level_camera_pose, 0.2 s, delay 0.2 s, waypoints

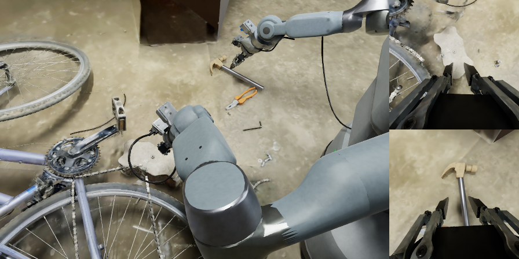R 185 966 1026, -33 90 28, 67 1 75, 50. L -102 839 498, -32 90 31, 69 0 72, 25. Camera 1052, 0 83 56, 100 0 0
R546742507467590528567501575050 L474710375468590531569500572025

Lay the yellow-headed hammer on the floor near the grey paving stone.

R547744511468590528567500574050 L475710375467590530569500573026
